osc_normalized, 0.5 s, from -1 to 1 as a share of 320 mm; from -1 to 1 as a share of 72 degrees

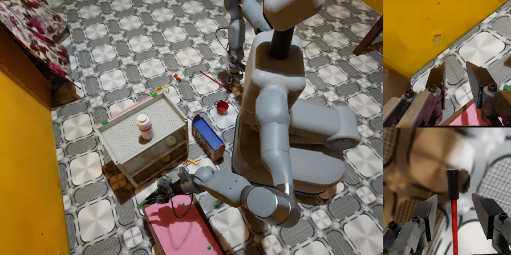R 109 -460 75, -1 1 -100, 53 85 0, 42. L 443 545 353, 82 39 -41, 17 -86 -49, 23. Camera 208 707 1366, 9 -49 -87, -98 -18 0

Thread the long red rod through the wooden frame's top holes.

[-0.001, 0.003, -0.085, 0.001, -0.001, 0.000, 0.17, 0.000, 0.000, 0.000, 0.000, 0.000, 0.000, 0.52]
